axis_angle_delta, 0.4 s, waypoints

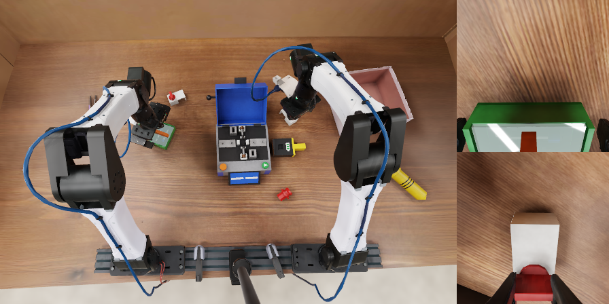R 426 -185 43, -2 0 -100, 53 -85 0, 25. L 380 254 24, 0 -2 -100, 93 -36 1, 95. Camera 63 31 787, 31 -1 -95, -1 -100 0

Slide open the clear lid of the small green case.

right position: 0.0 0.0 0.0; gripper: 1.4
left position: -0.4 0.0 -0.6; rotation: 0.60 0.79 0.12 0.9; gripper: 9.6
